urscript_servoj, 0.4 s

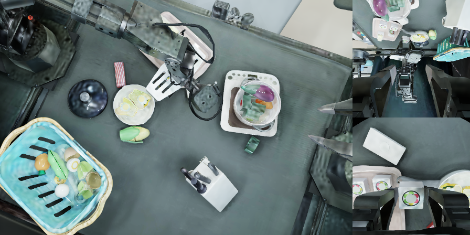R joints 4 17 4 0 70 29, -36 -55 90, 0 -4 -100, 91 -42 2, 36. L joints -10 -61 47 11 50 -14, -6 242 287, -1 -82 -57, 100 0 -1, 46. Camera 153 38 757, -16 -8 -98, -37 93 -1
servoj([0.0630, 0.2946, 0.0683, 0.0080, 1.2230, 0.5119]) # right
rq_move(114) # right
servoj([-0.1807, -1.0696, 0.8170, 0.1970, 0.8757, -0.2426]) # left
rq_move(74) # left

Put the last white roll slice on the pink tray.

servoj([0.3588, 0.3210, 0.0165, 0.0018, 1.2231, 0.7760]) # right
rq_move(255) # right
servoj([-0.1937, -1.0281, 0.8255, 0.2198, 0.8791, -0.2614]) # left
rq_move(73) # left
